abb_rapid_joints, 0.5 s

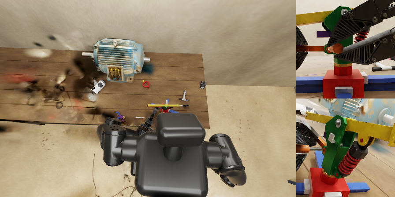R joints 27 -35 42 -104 -75 -13 9, 241 -24 90, 69 63 -36, -1 -48 -87, 13. L joints -24 31 -110 -93 -15 57 67, 291 37 85, 92 -40 -6, -5 4 -100, 10. Camera 50 92 1179, 29 2 -96, 8 -100 0
T_ROB_R: MoveAbsJ [26.8,-34.9,41.9,-104.4,-74.8,-12.7,8.8], vmax, fine, tool0;
T_ROB_R: g_MoveTo 12.6;
T_ROB_L: MoveAbsJ [-24.1,31.3,-109.6,-92.8,-14.5,57.1,66.7], vmax, fine, tool0;
T_ROB_L: g_MoveTo 9.8;

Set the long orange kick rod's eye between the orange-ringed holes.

T_ROB_R: MoveAbsJ [26.3,-35.0,41.8,-103.9,-74.8,-12.3,9.1], vmax, fine, tool0;
T_ROB_R: g_MoveTo 0.0;
T_ROB_L: g_MoveTo 0.0;
